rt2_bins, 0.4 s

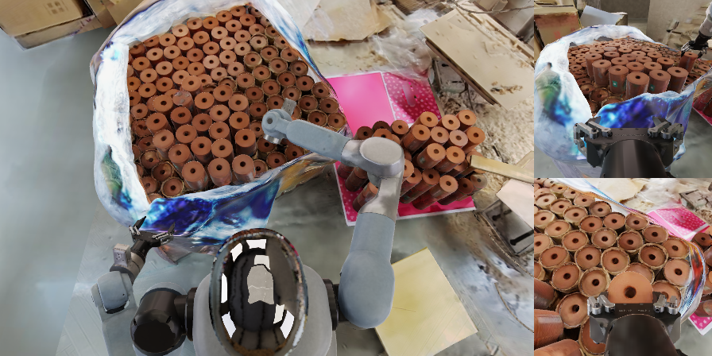R 667 -150 501, 44 -24 -87, -48 -88 0, 78. L 301 335 570, 79 -22 -58, -25 -97 2, 104. Camera 13 -11 1653, 36 -2 -93, -6 -100 0

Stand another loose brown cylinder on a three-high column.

0 128 128 128 128 128 129 164 128 128 128 128 128 128 0
